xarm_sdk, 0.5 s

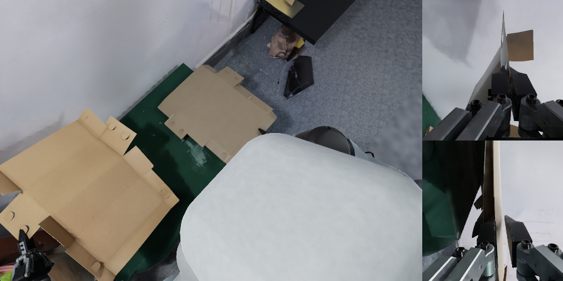R 139 -324 336, 100 -4 0, 0 0 100, 10. L 392 398 608, 94 -34 0, 0 -1 100, 2. Camera 95 24 1194, 19 -20 -96, -73 -68 0
right.set_servo_cartesian([139.1, -323.7, 336.5, 89.8, 0.2, 87.9])
right.set_gripper_position(88)
left.set_servo_cartesian([392.5, 397.7, 607.7, 90.0, -0.4, 70.4])
left.set_gripper_position(19)

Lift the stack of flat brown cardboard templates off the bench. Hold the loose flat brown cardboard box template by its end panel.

right.set_servo_cartesian([143.9, -397.0, 382.2, 90.6, -20.0, 69.0])
right.set_gripper_position(0)
left.set_servo_cartesian([392.5, 397.7, 607.6, 90.0, -0.4, 70.5])
left.set_gripper_position(0)
